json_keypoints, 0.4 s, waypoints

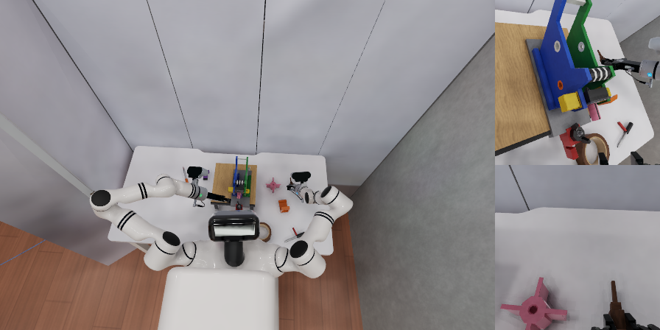R 480 -271 59, 55 17 -82, 19 -98 -8, 16. L 275 73 303, 15 -62 -77, -28 -78 57, 29. Camera -178 -48 1465, 48 2 -88, 6 -100 0
{"right": {"points": [413.7, -291.3, 157.0, 476.5, -253.1, 60.5, 483.2, -288.2, 57.6]}, "left": {"points": [256.3, 147.4, 395.7, 267.9, 54.3, 317.0, 281.6, 92.2, 289.4]}}

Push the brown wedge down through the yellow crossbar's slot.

{"right": {"points": [396.9, -286.8, 248.7, 445.5, -236.4, 150.7, 441.3, -253.8, 141.8]}, "left": {"points": [256.4, 147.5, 395.7, 267.9, 54.2, 317.1, 281.9, 92.5, 289.2]}}
